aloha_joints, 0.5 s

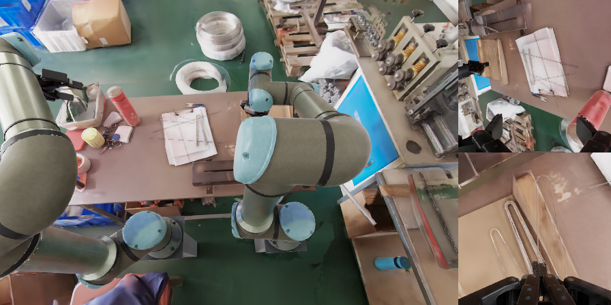R joints 83 -84 117 -122 -90 21, 480 -162 119, -1 1 -100, 45 89 0, 2. L joints 124 -87 88 -80 -135 39, 427 459 381, 26 -66 -70, 11 74 -66, 88. Camera -118 -20 935, 46 -2 -89, -6 -100 0
[2.158, -1.511, 1.531, -1.393, -2.348, 0.688, 1.00, 1.456, -1.474, 2.037, -2.132, -1.577, 0.360, 0.02]

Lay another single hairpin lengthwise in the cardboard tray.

[2.158, -1.511, 1.531, -1.393, -2.348, 0.688, 1.00, 1.214, -1.340, 1.976, -2.176, -1.570, -0.213, 0.00]
